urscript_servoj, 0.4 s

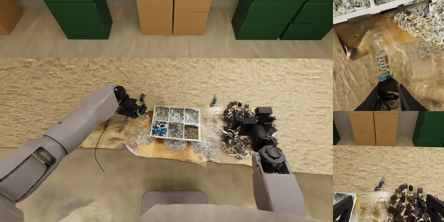R joints 30 -4 -4 126 -4 -26 0, 451 -261 292, 94 -2 -35, -2 -100 2, 89. L joints 30 39 -53 -71 -25 0 69, 551 238 64, -8 -23 -97, -94 34 0, 26. Torso joints -96. Base. Head 0 63. Camera 158 58 884, 45 0 -89, 0 -100 0
servoj([0.5262, -0.0777, -0.0650, 2.1988, -0.0753, -0.4606, -0.0072]) # right
rq_move(3) # right
servoj([0.5285, 0.6807, -0.9295, -1.2448, -0.4297, -0.0082, 1.2098]) # left
rq_move(181) # left
set_torso([-0.096])
set_base([0.000, 0.000, 0.0000])
set_head([0.0000, 1.1046])

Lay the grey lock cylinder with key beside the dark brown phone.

servoj([0.4454, 0.7265, -0.8478, -1.2948, -0.3627, 0.1938, 1.1460]) # left
rq_move(255) # left
set_base([0.000, 0.000, -0.0004])
